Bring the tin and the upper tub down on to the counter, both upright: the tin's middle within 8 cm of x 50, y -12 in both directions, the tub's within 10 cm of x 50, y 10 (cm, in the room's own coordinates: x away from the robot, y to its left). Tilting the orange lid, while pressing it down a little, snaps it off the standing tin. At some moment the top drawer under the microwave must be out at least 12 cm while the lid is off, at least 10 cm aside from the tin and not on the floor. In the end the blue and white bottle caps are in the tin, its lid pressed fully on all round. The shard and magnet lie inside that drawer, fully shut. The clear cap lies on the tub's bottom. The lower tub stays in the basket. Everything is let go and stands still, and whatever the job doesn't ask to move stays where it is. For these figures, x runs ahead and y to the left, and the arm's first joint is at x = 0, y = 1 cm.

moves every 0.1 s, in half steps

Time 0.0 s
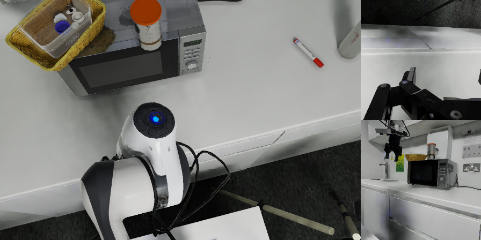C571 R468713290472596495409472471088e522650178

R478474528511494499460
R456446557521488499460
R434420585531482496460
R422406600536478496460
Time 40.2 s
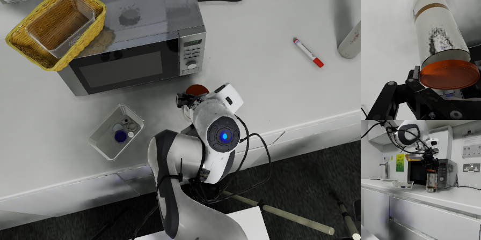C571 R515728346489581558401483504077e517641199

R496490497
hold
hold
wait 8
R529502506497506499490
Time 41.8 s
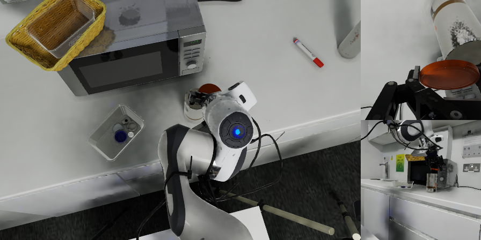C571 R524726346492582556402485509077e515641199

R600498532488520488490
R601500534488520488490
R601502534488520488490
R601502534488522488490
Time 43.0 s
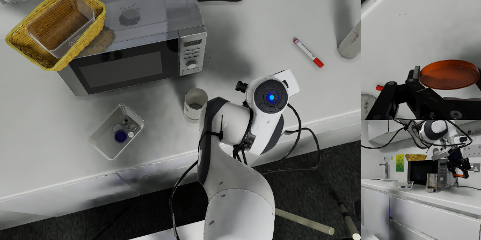C571 R563738353514590542406499535077e514640223

R532592525502504495490
R522568518
R513564514
R509554509
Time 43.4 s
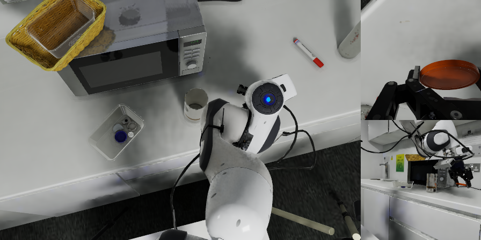C571 R565749355516590540407500537077e516641232

R505550506
R504542505505496497490
R504536505505496497490
R503532505505496497490
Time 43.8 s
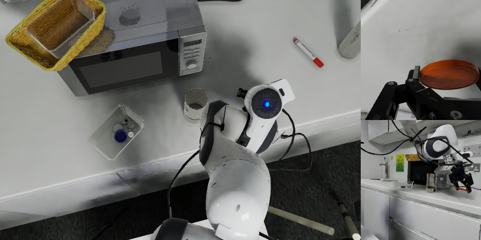C571 R566755355516590541407499537077e516642236

R500528504
R498524505
R498518505
R496516506
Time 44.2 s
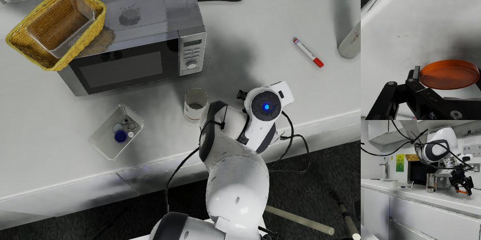C571 R567758355515590541407499537077e516643239

R498518505
R498520505
R497516504
R497512504
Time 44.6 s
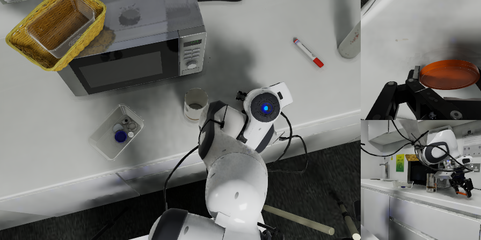C571 R566760355515590541407499537077e516644240

R499506503
R499504503
hold
hold
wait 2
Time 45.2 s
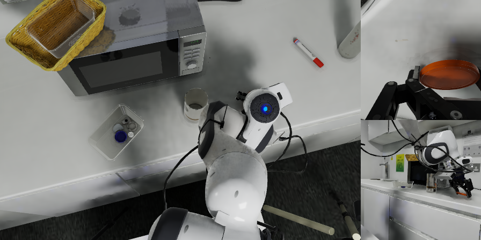C571 R566761355516590542407499537077e516644241

R499502503
hold
hold
hold
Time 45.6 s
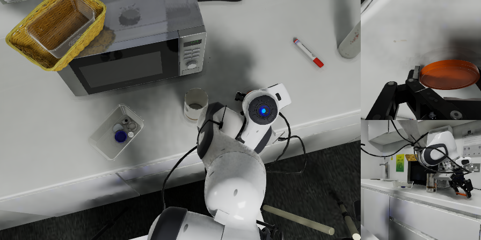C571 R566761356516589543407500536077e516644241

hold
hold
R500500500499500498514
R502500499499500498511
R502500499499500498511
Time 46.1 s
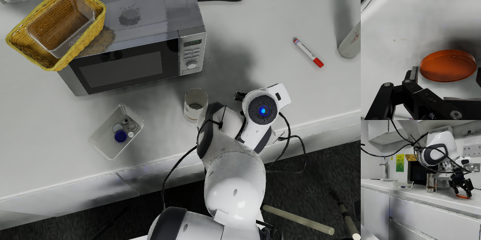C571 R566761356516589543407500536083e516644241

R502500499498502501505
hold
hold
hold
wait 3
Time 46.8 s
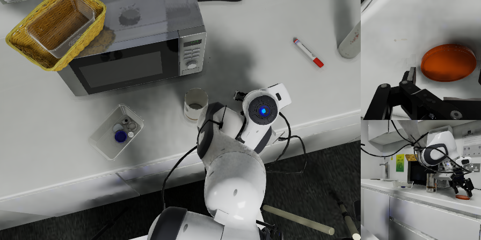C571 R566761356516589543407500536088e516644241

hold
R504474485502506514500
R507446472509514527500
R513424458515518540500
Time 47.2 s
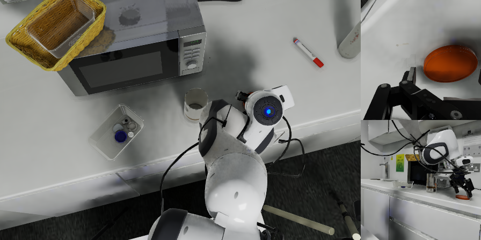C571 R567759354512590543409493542088e516643239

R515406448517518545500
R519422433518518547500
R523442422520520546500
R526472412520520546500
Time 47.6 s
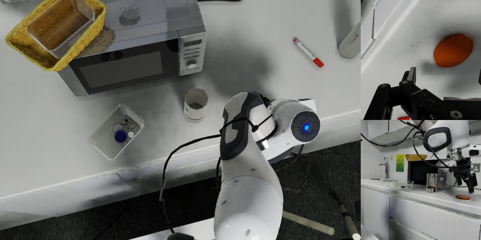C571 R572750346497587549420468551088e517641228

R527496405519520544500
R518504422516514532500
R517506425515514531500
R517504425517516532500
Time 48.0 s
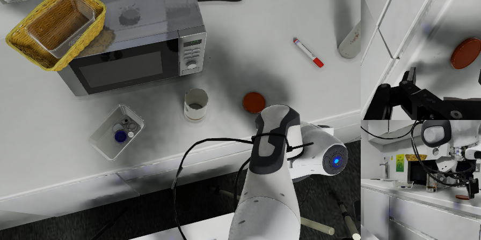C571 R577751334486583555434451557088e519640222

R512500438516512528500
R518508436518516529500
R520516435521518534500
R518540445524524535500
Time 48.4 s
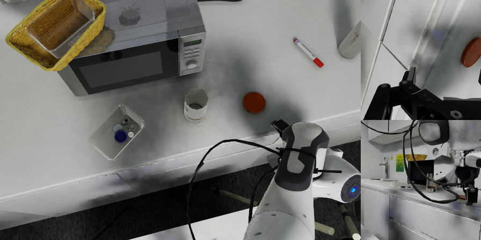C571 R581754324478575562449437559088e520640220

R518562454526526536500
R513560472520520524500
R508576489518518518500
R505584506517518516500
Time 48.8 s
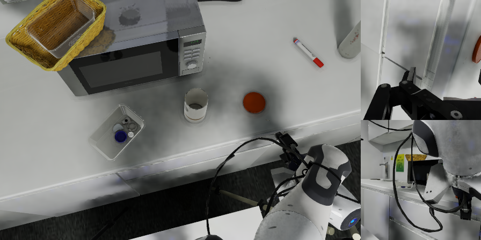C571 R582762320475564572467424556088e523641225

R503590512517518516500
R508578507511514510500
R513572505511514508500
R516558506512514506500
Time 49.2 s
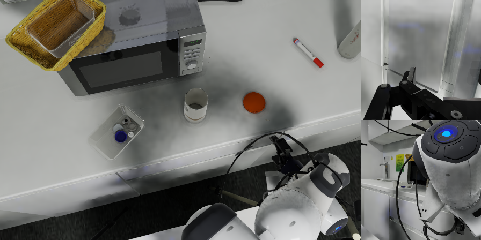C571 R580772320475559577477419554088e526644236

R518548509513512505500
R517544507511512504500
R517538507510510502500
R517532507507508501500
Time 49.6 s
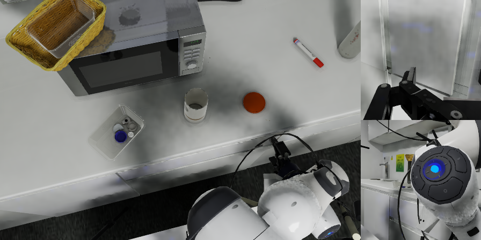C571 R580779321476554581485416552088e529647244

R515528508506506499500
R513526509506506499500
R513524509506508499500
R512526507506508499500
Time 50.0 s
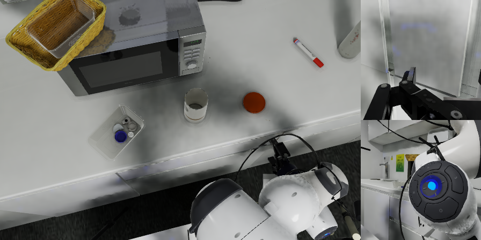C571 R581782321477552582487415551088e530649247

R512520506506506499500
R512514506505504497500
R513510505505504496500
R513506505505504496500
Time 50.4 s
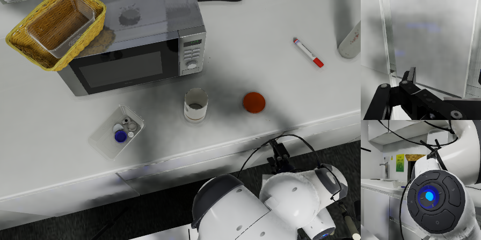C571 R581784321477551583489414550088e531650250

R512504506505504496500
R512504506505502496500
R511504504505502496500
R511504504505502496500
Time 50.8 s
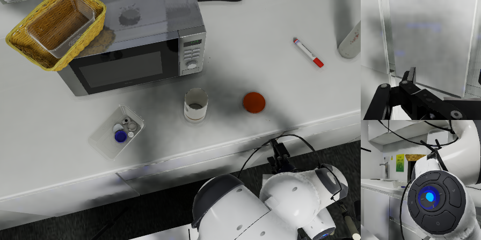C571 R581784322477551583489414550088e531651250

R511504504503502496500
R511506504502504495500
R509506505502502495500
R508506503502504495500
R510506502502504495500
R510506502502504495500
R510506502502504495500
R507512514502504495500
R505518524502504495500
R500526533
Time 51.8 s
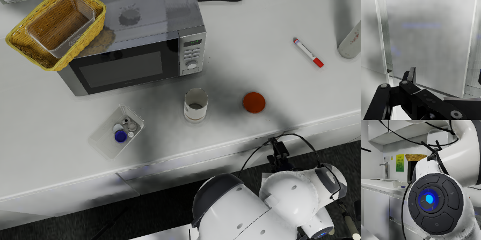C571 R581784324478550584489413548088e532651251

R500530536
R500532533
R503530530
R503526530
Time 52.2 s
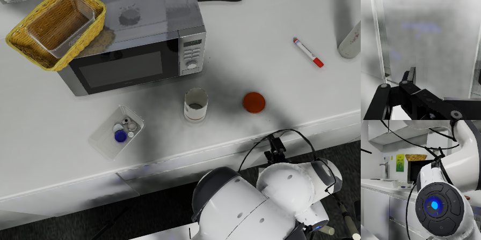C571 R579787328478550584489413548088e532653254

R503524530
R503520521
R504516513
R506522504
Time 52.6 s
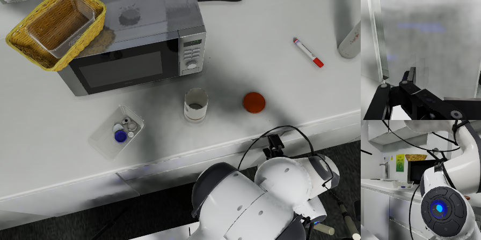C571 R579789331478550584489413549088e532655257

R509528500
R506526499
R505520502
R509518487
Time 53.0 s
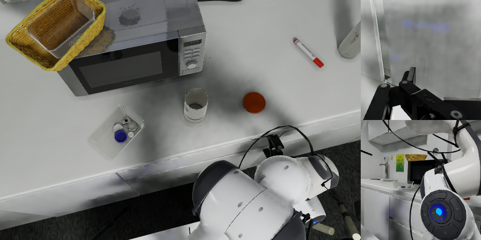C571 R579790331478550584489413549088e533656258

R511518472
R515518457496500497500
R518518445494500496500
R521518432491502495500
R523518422491502495500
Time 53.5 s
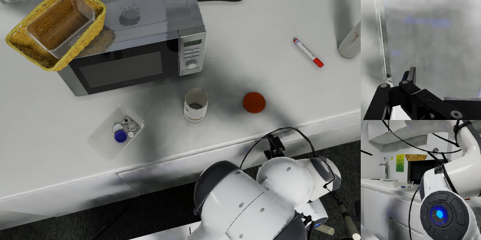C571 R580790329477550584488413548088e533656258

R526518407479504493500
R528516393466504490500
R530516383454504487500
R530514379447506486500
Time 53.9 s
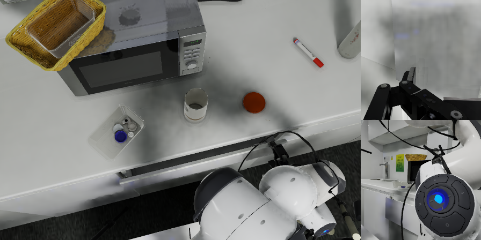C571 R582790320478557579484418555088e532653254

R530512374445508487500
R529510372447508486500
R522510398459508489500
R521508397466508490500
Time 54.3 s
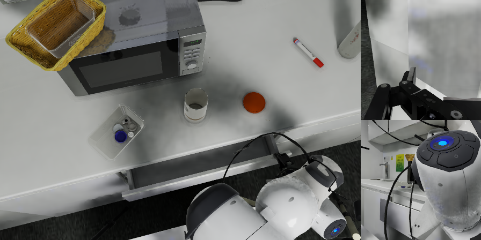C571 R587789306483576563480435573088e528647244

R519506397470506492500
R519504397470506492500
R514506413477506493500
R512504423479506493500
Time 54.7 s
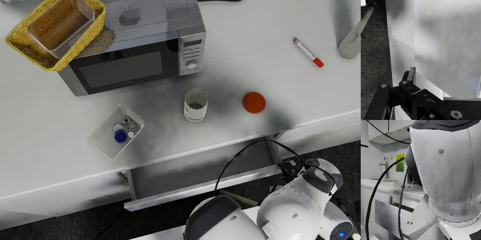C571 R589789298484582556479442579088e528645239

R509504431481504493500
R507504437481504493500
R505504442484504494500
R505504446487504495500
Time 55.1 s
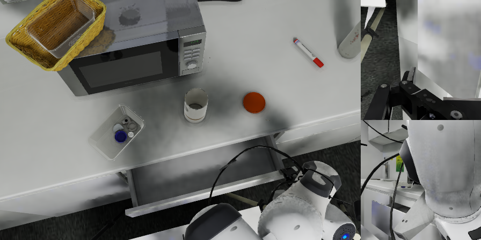C571 R591788292486585550478448583088e527644235

R504504449487504495500
R503504452487504495500
R503504452488504494500
R502504454488504494500
